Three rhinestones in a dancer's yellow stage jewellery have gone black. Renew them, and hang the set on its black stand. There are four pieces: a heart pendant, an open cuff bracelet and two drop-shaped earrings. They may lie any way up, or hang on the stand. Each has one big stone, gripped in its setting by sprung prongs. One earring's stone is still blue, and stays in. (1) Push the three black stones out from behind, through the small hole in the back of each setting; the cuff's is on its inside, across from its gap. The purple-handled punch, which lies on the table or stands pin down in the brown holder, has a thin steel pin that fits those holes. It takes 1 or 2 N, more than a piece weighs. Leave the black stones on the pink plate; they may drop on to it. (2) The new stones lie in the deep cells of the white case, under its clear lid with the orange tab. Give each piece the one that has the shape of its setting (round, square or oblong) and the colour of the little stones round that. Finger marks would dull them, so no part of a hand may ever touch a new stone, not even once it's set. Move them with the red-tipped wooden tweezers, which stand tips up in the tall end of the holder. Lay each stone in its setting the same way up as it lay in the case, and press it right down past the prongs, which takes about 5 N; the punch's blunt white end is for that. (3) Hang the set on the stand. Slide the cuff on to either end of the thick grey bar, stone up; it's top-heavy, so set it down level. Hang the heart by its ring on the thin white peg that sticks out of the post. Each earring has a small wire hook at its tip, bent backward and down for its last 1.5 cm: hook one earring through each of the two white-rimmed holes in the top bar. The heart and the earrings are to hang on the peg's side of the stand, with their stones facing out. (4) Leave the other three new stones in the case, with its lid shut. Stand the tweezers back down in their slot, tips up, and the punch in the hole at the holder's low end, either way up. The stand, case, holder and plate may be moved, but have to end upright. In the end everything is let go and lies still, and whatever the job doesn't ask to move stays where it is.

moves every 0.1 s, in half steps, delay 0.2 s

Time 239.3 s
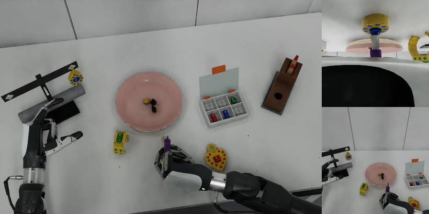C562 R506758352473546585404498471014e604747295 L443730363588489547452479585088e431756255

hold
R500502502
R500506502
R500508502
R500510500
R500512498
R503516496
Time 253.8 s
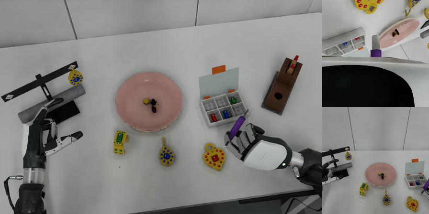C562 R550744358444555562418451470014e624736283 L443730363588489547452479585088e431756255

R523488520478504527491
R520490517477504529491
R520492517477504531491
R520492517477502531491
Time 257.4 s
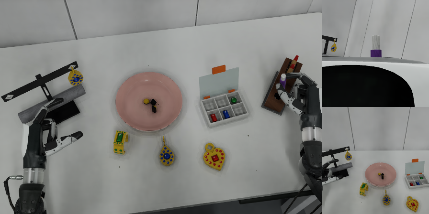C562 R584733389420465550558481579014e622739283 L443730363588489547452479585088e431756255

R505496505495500505491
hold
hold
hold
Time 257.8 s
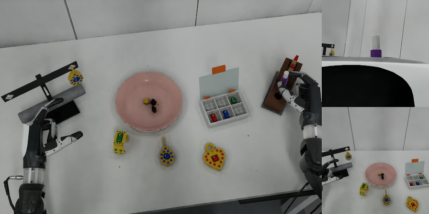C562 R585732390423463551559488580014e622738283 L443730363588489547452479585088e431756255

hold
hold
R509500507490502513491
R516498515482502525491
R516500515487502520491
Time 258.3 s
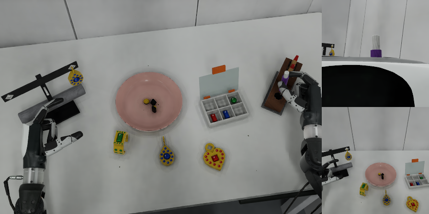C562 R585733391424462553559494580014e622738283 L443730363588489547452479585088e431756255

R510504512492502511491
R505508507495502507491
R504512503
R502514500e502498500
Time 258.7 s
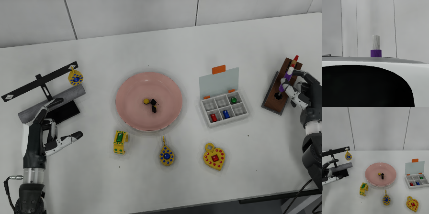C562 R587734393429458557560506580014e622738284 L443730363588489547452479585088e431756255

R500520500e502498500
R498520500
R502514500
R502508500
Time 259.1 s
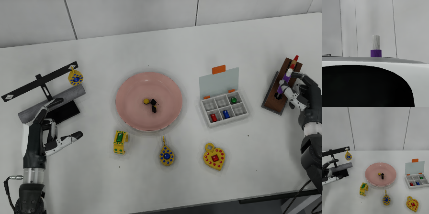C562 R587737393429458557560507580014e622738284 L443730363588489547452479585088e431756255

hold
hold
hold
hold
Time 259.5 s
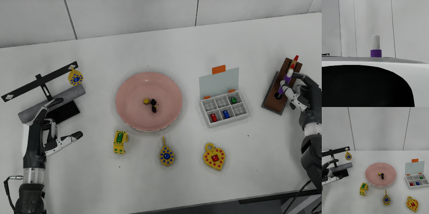C562 R588737393430458557561507579014e622738284 L443730363588489547452479585088e431756255

hold
hold
hold
hold
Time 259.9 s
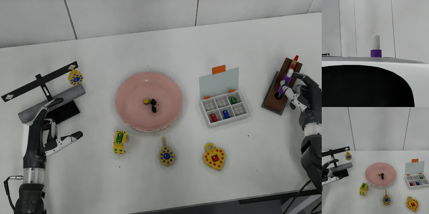C562 R588737393430458557561506579014e622738285 L443730363588489547452479585088e431756255

R503498505498500498491
R505496509
R506494511
R505494509
R503498505
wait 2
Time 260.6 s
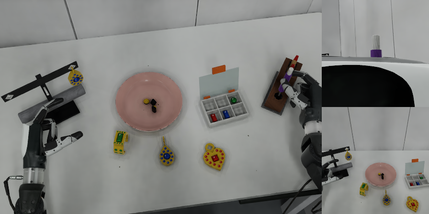C562 R588736394429458557561506579014e622737286 L443730363588489547452479585088e431756255

R505500505498500498491
R507500507
R505500505
hold
hold
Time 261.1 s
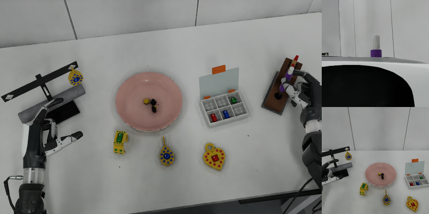C562 R589737395429459557561506579014e622737286 L443730363588489547452479585088e431756255

hold
R502506500
R502510500
R502514500
R500518500
R500522500
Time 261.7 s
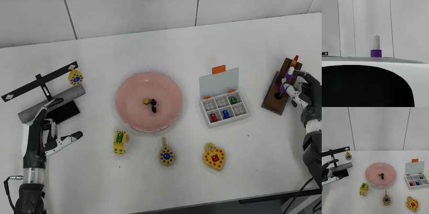C562 R590738395429460558561506579014e622737286 L443730363588489547452479585088e431756255

R498526500
R498532498
R498536498
R500538498
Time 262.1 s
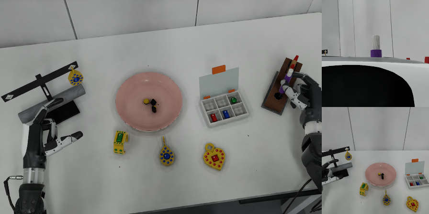C562 R589742396429460557561506579014e620739286 L443730363588489547452479585088e431756255

R500538498
R500532498
R501530496
R501528496496502501514
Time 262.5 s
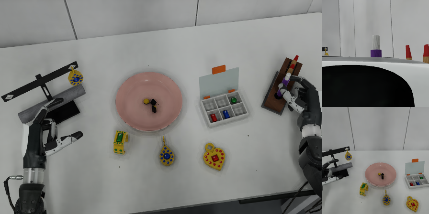C562 R589746396429458556560504580014e618740286 L443730363588489547452479585088e431756255

R501526496494502499510
R499526496494502499505
R499518496
R500508498
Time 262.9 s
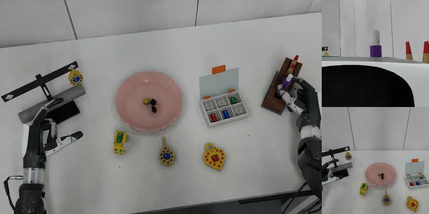C562 R589749396429459557560505579015e618741286 L443730363588489547452479585088e431756255

R502506498
R500506498498500500522
R500506498498500500522
R500506498498502500511
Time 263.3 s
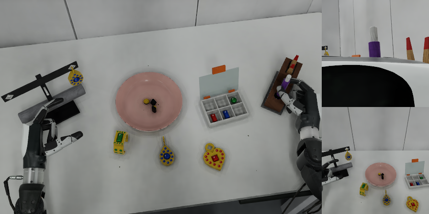C562 R589749396429459557561506579024e617742286 L443730363588489547452479585088e431756255

R500506498
R500506498
R500504498
R511504481
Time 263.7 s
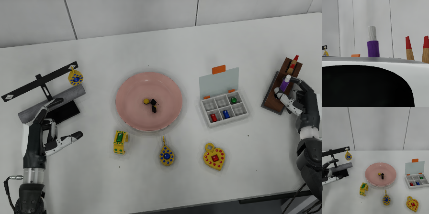C562 R589749396429459558561506579032e618741285 L443730363588489547452479585088e431756255

R522504465
R531500460499498496500
R534494465501494492500
R526480476503486482500e532476477
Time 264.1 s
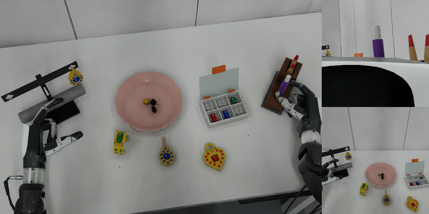C562 R591751391429461558561507579032e620740282 L443730363588489547452479585088e431756255

R521474485504482476500e534468489
R519468493504480472500
R517468497503476468500
R515468496501476468506
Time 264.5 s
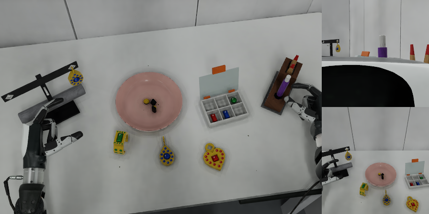C562 R595746388417470547551497586032e627734279 L443730363588489547452479585088e431756255

R510464500503476468506
R504466499503474468507
R502466498501474470506
R498464500501474470508
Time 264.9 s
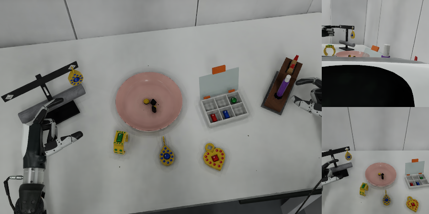C562 R596741387406490531532488594036e634724282 L443730363588489547452479585088e431756255

R494464499501474470507
R488466500498474471508
R484468501496474471507
R473470504496472471509
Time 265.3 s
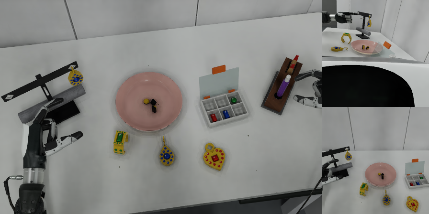C562 R594735386401509512511484598042e638714287 L443730363588489547452479585088e431756255

R467472505496472471508e496468540
R454476511496472473510e486476548
R445478516496472475509
R434482522497472477512
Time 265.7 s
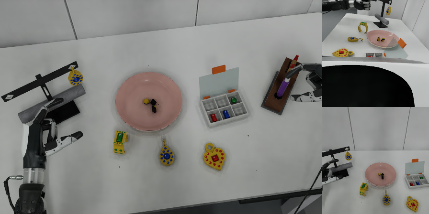C562 R588732386405530492488489599051e637707294 L443730363588489547452479585088e431756255

R423488526499474480510
R438492523500482486506
R439496525500484486509
R436506531501482482509
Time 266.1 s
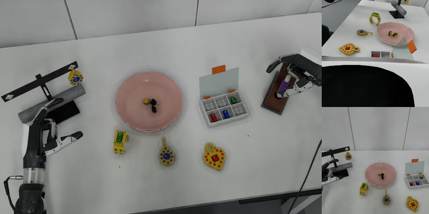C562 R576731389413543476470493595059e632704306 L443730363588489547452479585088e431756255

R426506533502480484506
R423506537504482485500
R429508539505484483500
R431506538505486483500
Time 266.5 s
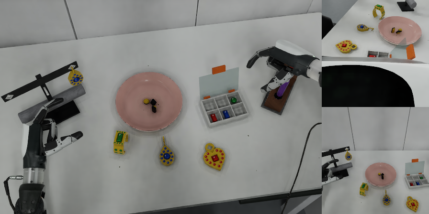C562 R565734395422554468460497592065e623703317 L443730363588489547452479585088e431756255

R449502526504488488500
R458502522506490491500
R468506523506492489500
R470506522504494490500
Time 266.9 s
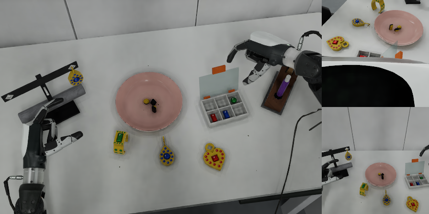C562 R555736401431563464453499588065e614702326 L443730363588489547452479585088e431756255

R469502517503494492500
R476502512503494492500
R482502509503496494500
R485504508503496496500
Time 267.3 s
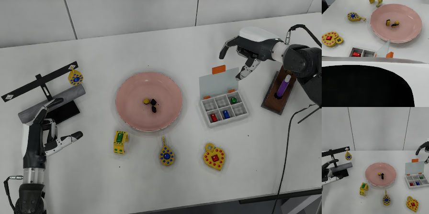C562 R551737405436568464451500587065e609701330 L443730363588489547452479585088e431756255

R485504508503496496500
R484504510503496494500
R484502510503496494500
R489500504
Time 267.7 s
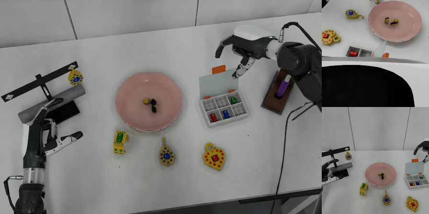C562 R548738407439570463449501586065e606701331 L443730363588489547452479585088e431756255

R494498501
hold
hold
hold
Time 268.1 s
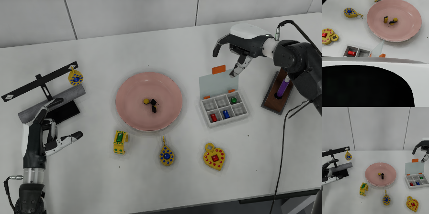C562 R547738407440571463449501586065e604700332 L443730363588489547452479585088e431756255

hold
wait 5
R501516492 L515512496500506514500
R502532486 L532524491500512528500
R505540481 L536528489501516535500
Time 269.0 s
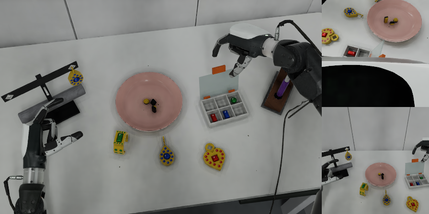C562 R547738407440571464448500585065e604701332 L444731363588492546453477585088e430755255

R510546477 L532528489501516535500
R515532470 L528528490501514535500
R518520464 L528524492500514536500
R521504455 L527524494500514536500
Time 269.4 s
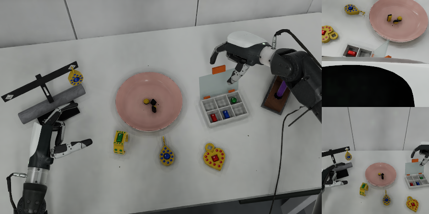C562 R546744403440571463447500585065e607704329 L451737360592513537469467589088e426753255

R523494447 L527522494503516535500
R521494443 L527522494503516535500
R521498443 L527524496503514535500
R521506443 L529526496503514535500
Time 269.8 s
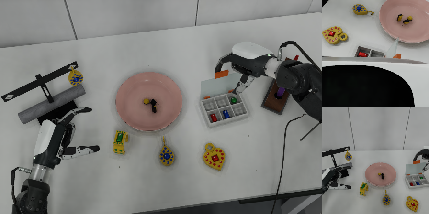C562 R550744394441572463447500585066e615705323 L457743359589536528486461591089e422751257

R519512442 L531528497505514535500
R519518444 L535532499505514535500
R519524446 L538538502505514535500
R520532449 L540544504504512529500
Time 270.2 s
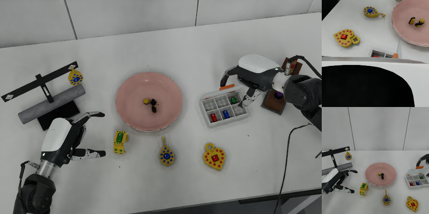C562 R552745383441572463447500585066e623706316 L462750359579557522504459591089e419749259

R520538450 L539548508503508523500
R517544456 L523530508500504510500
R516548460 L516508502e493494509
R515552468 L504496503e487490504
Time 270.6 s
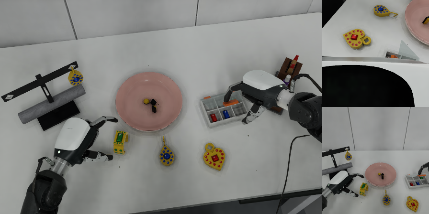C562 R555751374440571463447499585066e628708310 L469759359569570518517460590089e419748262

R513556472
R509562481 L495498503
R506566487 L497498504
R504514488
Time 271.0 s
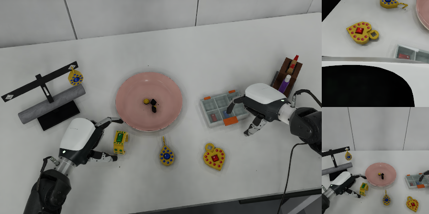C562 R557760370440572464448499585066e629711305 L470759359570569518518459590089e419748263

R502460486
R504450490 Le486490502
R507450505509506506500e515492482 Le486490502
R507456505516508513500e517506470 L496502499
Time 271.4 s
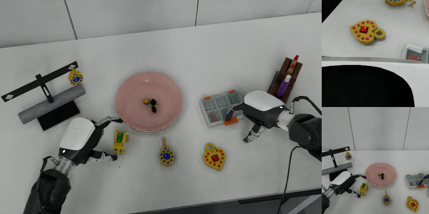C562 R557759368440571462447500585066e630713303 L470759360571568518517459590089e419748263

R510468502522512518500
R516482499525514520500
R515490494527514522500
R513492494525514522500
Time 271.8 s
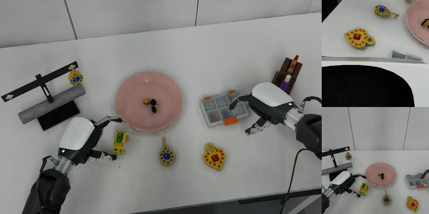C562 R557750370430568479455480587066e633714298 L470759360570569518517459590089e417747264

R513492494525514520500
R511492496527514520500 Le488492502
R511492496527514522500 Le488490502
R511492496525514524500
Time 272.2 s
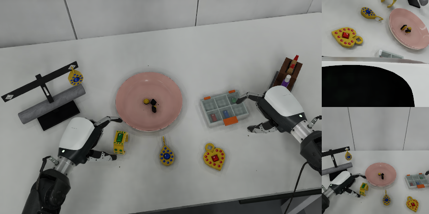C562 R560746371419559500468456584066e634720289 L470759360571568518517459590089e417746264

R514492498523514522500
R514492498521514520500
R512494500514510514500
R510496500510508512500
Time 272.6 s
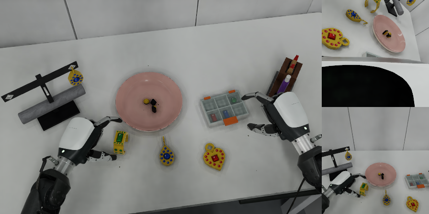C562 R562742371412545517483437576066e632727282 L469759360570569518517459590089e416746264

R512492502513508510500e485526481
R512492502512508512500
R512492502512508512500
R510496502509506507500
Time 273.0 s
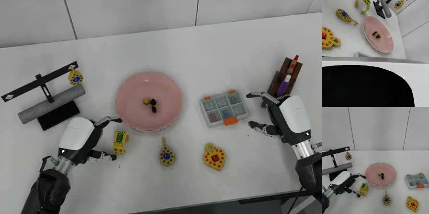C562 R563740372410536525491430570066e629732279 L469759360570569518517459590089e416745264

R506500499503504505500 Le490492502
R504502499 Le490492502
R504502499
R504500501
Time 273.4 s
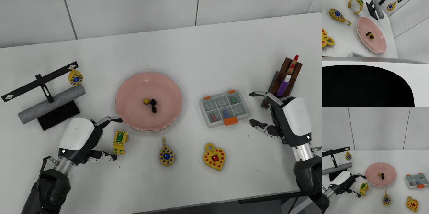C562 R564740372409531528496427568066e627735278 L470759360570569518517459590089e415745264

hold
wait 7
L504512501
L508520503
L510526502
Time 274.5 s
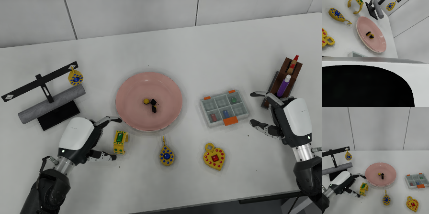C562 R564740372409531529496427568066e627735278 L469759360570569519517459590089e415745264

L510518500
L510514500
L508514499
L510516500
